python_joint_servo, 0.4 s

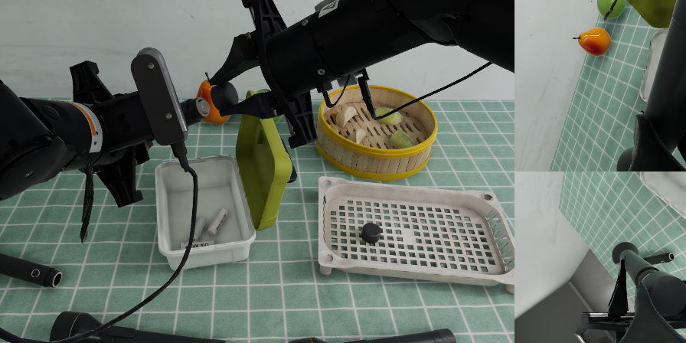R joints 32 106 -102 32 47 70, 394 47 284, 37 70 -61, -61 -32 -73, 27. L joints -24 85 -60 33 17 26, 416 154 218, 80 -17 -58, -60 -31 -73, 21. Camera 12 30 522, 74 -3 -67, -2 -100 2
right.servo_j([0.561, 1.845, -1.774, 0.563, 0.812, 1.215])
right.gripper.move(0.027)
left.servo_j([-0.414, 1.479, -1.042, 0.582, 0.297, 0.446])
left.gripper.move(0.021)

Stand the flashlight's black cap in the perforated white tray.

right.servo_j([0.560, 1.835, -1.763, 0.572, 0.816, 1.218])
right.gripper.move(0.000)
left.gripper.move(0.000)
